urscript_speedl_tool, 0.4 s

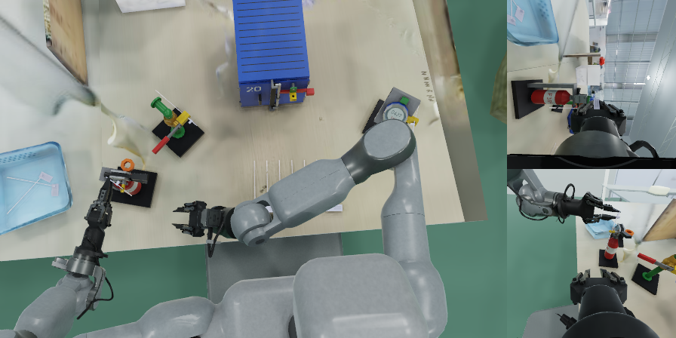R -218 1336 139, -70 71 10, 6 -8 99, 33. L -373 1230 219, 20 4 98, 0 -100 5, 19. Camera 1492, 0 98 20, 100 0 0

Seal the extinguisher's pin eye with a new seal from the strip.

speedl(in_tool([0.000, 0.000, 0.000, 0.00, 0.00, 0.00]), a=5) # right
rq_move(158) # right
speedl(in_tool([0.000, -0.038, -0.002, 0.00, 0.07, 0.00]), a=5) # left
rq_move(222) # left
